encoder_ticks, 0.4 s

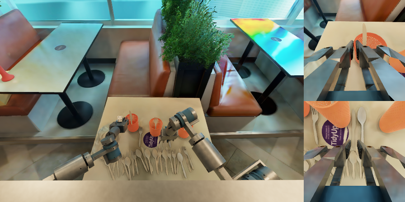R joints 128 -99 -118 -59 4 83 27, 466 -87 75, 26 2 -96, 3 -100 -1, 19. L joints -96 -91 142 -75 41 52 -72, 608 175 107, 76 -4 -65, -1 -100 4, 6. Torso joints 191. Base. Camera 51 0 916, 66 0 -75, 0 -100 0
3504,918,706,1379,2090,2988,2359,19,958,1018,3659,1191,2519,2637,1233,6,191,0,0,2048

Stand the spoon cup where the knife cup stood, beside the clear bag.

3414,1040,680,1105,2121,3007,2328,28,958,1018,3659,1191,2519,2637,1233,3,191,0,0,2049
